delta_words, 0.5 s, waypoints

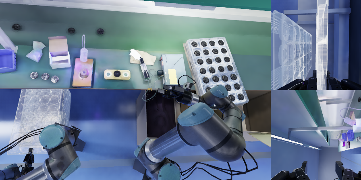R 272 888 335, -95 -23 20, -23 97 2, 60. L -555 1504 33, -4 9 99, 0 -100 9, 19. Camera 1180, 13 93 34, 99 -14 0

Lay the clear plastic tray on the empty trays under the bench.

R right 0 tipaway 0 close 1 L right 4 down 77 away 68 tipaway 2 close 19
